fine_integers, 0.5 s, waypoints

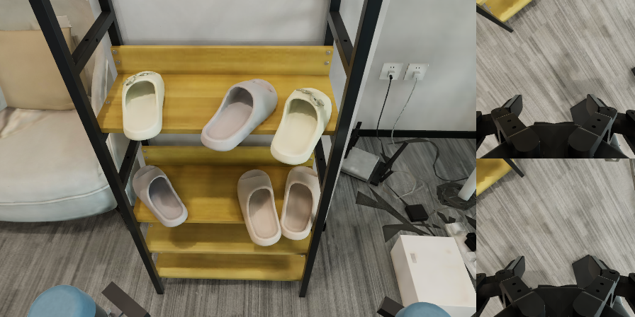R 343 -248 614, 7 0 -100, -54 -84 -4, 85. L 351 235 626, 9 -3 -100, -57 -82 -3, 85. Camera 151 -9 1401, 69 3 -72, 4 -100 -1
34261,-24788,61371,-29915,8757,-1081,8492,35103,23527,62610,-29960,9310,-1495,8495

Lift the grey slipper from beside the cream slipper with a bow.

38363,-23791,66339,-30188,-319,-4761,8492,42137,19945,68312,-31276,2519,-6660,7500
